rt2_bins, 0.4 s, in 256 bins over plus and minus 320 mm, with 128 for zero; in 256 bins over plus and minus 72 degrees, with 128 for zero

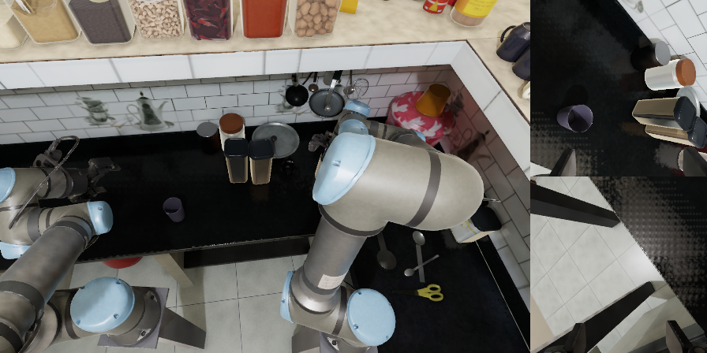R 428 -243 329, -38 26 -89, 79 -40 -46, 71. L 356 422 444, 59 -28 -76, 53 -58 62, 87. Camera -103 -50 1199, 55 0 -84, 4 -100 3

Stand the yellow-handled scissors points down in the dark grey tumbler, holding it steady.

0 129 127 119 130 133 135 66 128 129 123 123 131 130 1
